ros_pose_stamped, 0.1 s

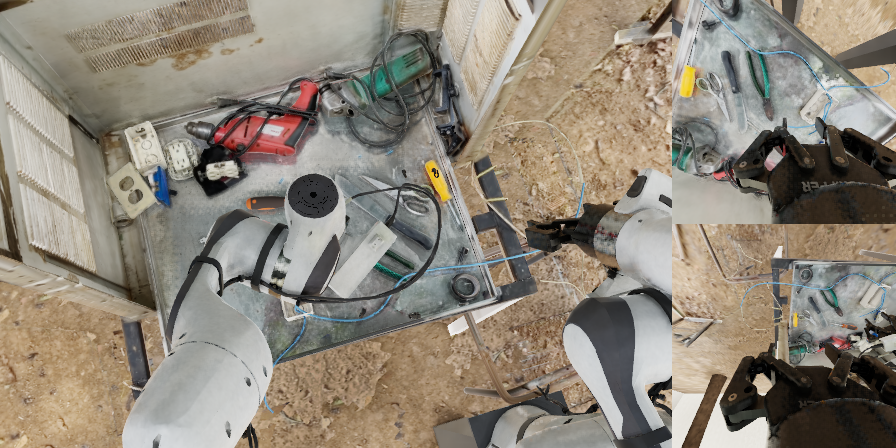R 345 -358 394, 45 1 -89, -3 100 0, 88. L 439 -5 169, 0 -1 -100, -59 81 0, 53. Camera 178 42 1255, 28 -8 -96, -27 -96 0
right_pose: {position: {x: 0.3450, y: -0.3579, z: 0.3940}, orientation: {x: -0.015, y: 0.972, z: 0.003, w: 0.232}}
right_gripper: {position: 0.0878}
left_pose: {position: {x: 0.4394, y: -0.0048, z: 0.1692}, orientation: {x: 0.311, y: -0.950, z: 0.003, w: 0.003}}
left_gripper: {position: 0.0531}

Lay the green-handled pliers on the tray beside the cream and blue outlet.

left_pose: {position: {x: 0.4575, y: -0.0569, z: 0.1369}, orientation: {x: 0.365, y: -0.931, z: -0.005, w: -0.007}}
left_gripper: {position: 0.0537}
